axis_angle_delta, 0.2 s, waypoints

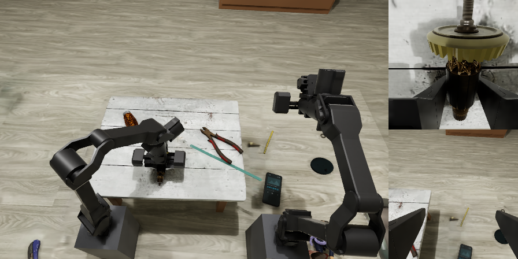R 353 -313 579, 78 -1 -62, 0 -100 2, 86. L 216 133 315, -1 1 -100, 0 -100 -1, 31. Camera -174 7 1140, 57 1 -82, 5 -100 2

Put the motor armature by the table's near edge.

right position: 0.0 0.0 0.0; rotation: -0.17 -0.98 0.08 0.1
left position: 0.0 0.0 0.0; rotation: -0.03 -0.05 1.00 0.5; gripper: 5.6
